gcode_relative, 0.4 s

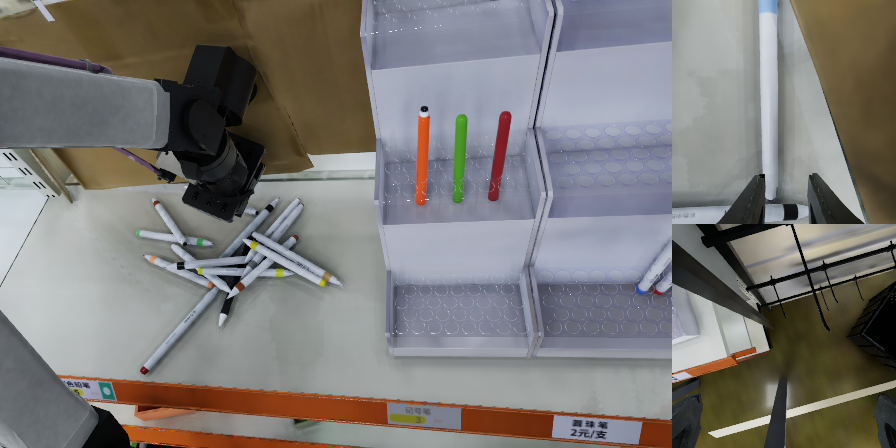R 275 -353 302, 45 1 -89, -1 -100 -2, 90. L 366 377 36, 29 27 -92, 96 -10 28, 21. Camera 57 6 550, 47 35 -81, 37 -91 -18

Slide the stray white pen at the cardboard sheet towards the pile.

T2 G91 G1 X-1.9 Y-1.9 Z-8.5 A0.2 B0.5 C0.3 S21.2
